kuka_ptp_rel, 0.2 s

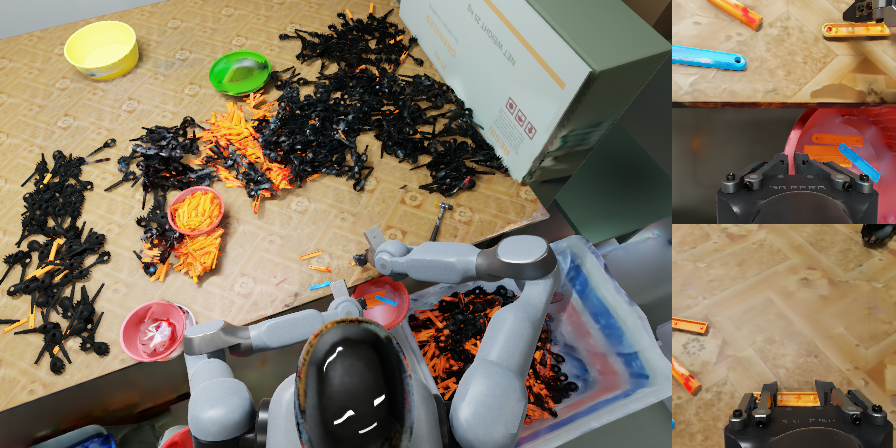R joints 21 58 -90 90 110 -16 29, 552 -57 11, 44 25 -86, 48 -88 0, 41. L joints 23 -67 52 -96 -110 -7 -69, 403 -33 -61, 38 -12 -91, 25 -94 23, 8. Camera -40 9 1293, 48 1 -87, -2 -100 -2

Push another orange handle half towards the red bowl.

R: PTP_REL {A1 -1.20, A2 -3.65, A3 0.78, A4 4.42, A5 -2.22, A6 0.29, A7 1.89}
R: GRIP(40.3)
L: PTP_REL {A1 -1.01, A2 0.12, A3 1.17, A4 0.01, A5 -0.84, A6 -0.81, A7 0.31}
L: GRIP(0.0)
